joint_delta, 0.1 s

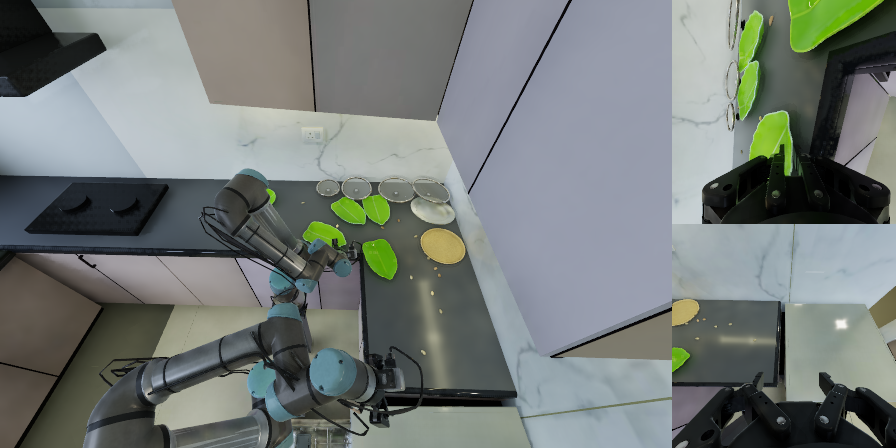R joints -72 -54 -113 -76 82 -165, 376 -239 344, 47 1 -88, 2 -100 0, 88. L joints 70 -114 152 -95 -48 135, 211 441 25, -15 77 -62, 13 -60 -79, 17. Camera 246 -344 1153, -2 64 -77, 100 3 0

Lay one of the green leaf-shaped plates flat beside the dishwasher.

L503500499499501502483
